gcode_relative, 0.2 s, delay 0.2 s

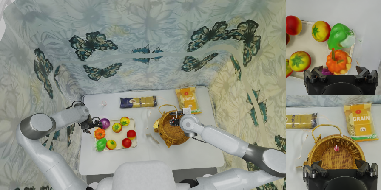R 395 -268 228, 31 1 -95, 1 -100 -1, 88. L 402 286 99, -13 -11 -98, -27 96 -7, 89. Camera 76 -46 1386, 41 -1 -91, -6 -100 -2

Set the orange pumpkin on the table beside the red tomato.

T1 G91 G1 X0.0 Y0.0 Z0.0 A0.0 B0.0 C0.0 S89.4
T2 G91 G1 X-3.5 Y-1.8 Z-19.6 A0.0 B0.2 C0.0 S89.4
